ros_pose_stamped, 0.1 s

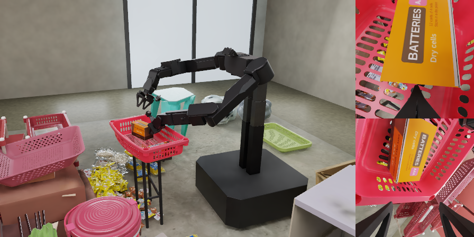R 589 -214 169, 50 18 -85, 64 58 50, 69. L 568 -78 36, 31 -59 -74, -86 -50 4, 0. Camera 1013 1695 797, -31 -89 -34, -94 33 0
right_pose: {position: {x: 0.5892, y: -0.2136, z: 0.1695}, orientation: {x: 0.411, y: 0.868, z: 0.197, w: 0.195}}
right_gripper: {position: 0.0689}
left_pose: {position: {x: 0.5683, y: -0.0781, z: 0.0363}, orientation: {x: 0.812, y: -0.460, z: 0.303, w: 0.195}}
left_gripper: {position: 0.0000}

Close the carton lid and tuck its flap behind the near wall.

right_pose: {position: {x: 0.5892, y: -0.2136, z: 0.1694}, orientation: {x: 0.411, y: 0.869, z: 0.197, w: 0.195}}
right_gripper: {position: 0.0697}
left_pose: {position: {x: 0.5779, y: -0.1006, z: 0.0419}, orientation: {x: 0.806, y: -0.471, z: 0.309, w: 0.181}}
